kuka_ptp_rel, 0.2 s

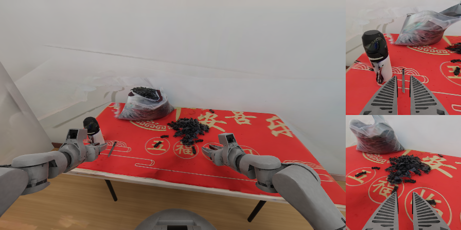R joints -88 -28 -2 -138 34 -57 -9, 388 -154 73, 79 27 -56, 32 -95 1, 37. L joints 97 27 -27 -140 -44 61 9, 370 369 109, 82 0 -57, -1 -100 -1, 32. Base. Camera -117 24 605, 84 0 -55, 0 -100 1

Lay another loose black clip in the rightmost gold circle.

R: PTP_REL {A1 -0.55, A2 3.36, A3 -4.00, A4 -1.57, A5 -1.87, A6 -0.15, A7 -5.08}
R: GRIP(39.5)
L: PTP_REL {A1 0.09, A2 0.17, A3 0.00, A4 0.03, A5 -0.40, A6 -0.10, A7 0.26}
L: GRIP(33.0)
